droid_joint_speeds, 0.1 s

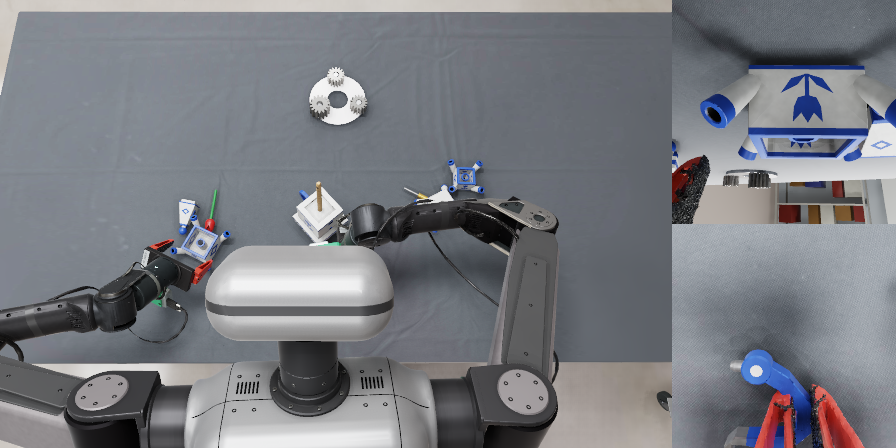R joints 12 155 -57 -29 -83 4, 300 -64 30, -3 18 -98, 100 6 -2, 9. L joints 6 107 -35 86 54 113, 320 268 73, 60 -31 -74, 47 88 1, 89. Camera 30 -19 1142, 31 -2 -95, -3 -100 1

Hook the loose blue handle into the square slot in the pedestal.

[-0.02, 0.00, -0.04, -0.02, 0.02, -0.04, 1.00, 0.00, 0.00, 0.00, 0.00, 0.00, 0.00, 0.11]
